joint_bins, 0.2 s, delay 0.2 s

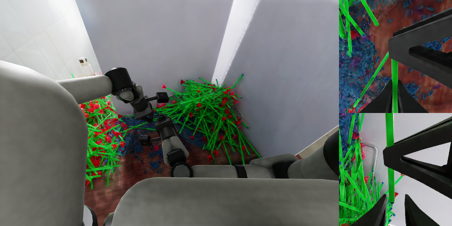R joints -18 21 -84 -107 -94 67 -21, 457 93 163, 95 27 -13, 5 27 96, 20. L joints -48 61 -56 -123 21 54 -45, 452 143 150, 8 -28 -96, -96 -28 0, 5. Torso joints 600. Base. Camera 61 59 594, 70 0 -72, 1 -100 0

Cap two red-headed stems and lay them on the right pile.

126 130 129 127 129 128 128 38 128 128 128 128 128 128 128 0 128 128 128 128
